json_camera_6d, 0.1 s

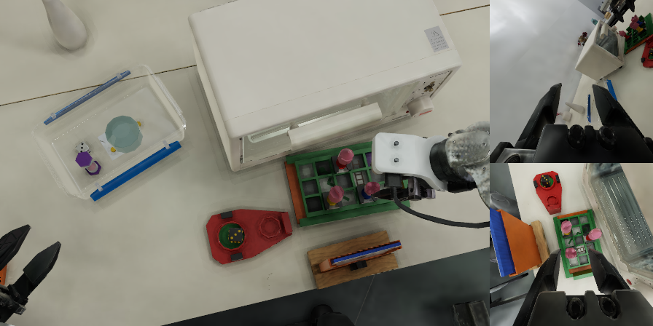R 182 23 737, -55 20 81, 4 -96 27, 37. L -229 90 610, 65 -75 14, 37 48 80, 43. Camera 819, 0 -26 -97
{"right": {"position": [0.182, 0.023, 0.737], "rotation": [-0.834, -0.177, -0.522, 0.037, -0.963, 0.267], "gripper": 0.037}, "left": {"position": [-0.229, 0.090, 0.610], "rotation": [0.664, 0.463, -0.587, 0.372, 0.476, 0.797], "gripper": 0.043}}

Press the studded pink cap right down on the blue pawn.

{"right": {"position": [0.182, 0.022, 0.740], "rotation": [-0.822, -0.189, -0.537, 0.047, -0.962, 0.268], "gripper": 0.038}, "left": {"position": [-0.229, 0.090, 0.610], "rotation": [0.665, 0.463, -0.586, 0.371, 0.477, 0.797], "gripper": 0.044}}
